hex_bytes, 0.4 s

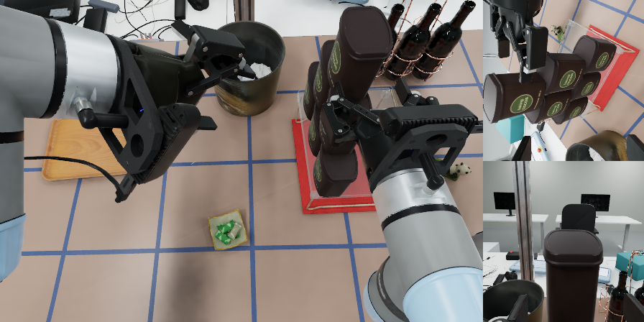R 172 371 296, -2 18 98, 100 -1 3, 87. L -25 332 244, 62 70 37, -60 72 -36, 87. Camera 804, -3 91 42, 100 4 0

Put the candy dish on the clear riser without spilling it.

8178077D7800800800011800800800800800800015
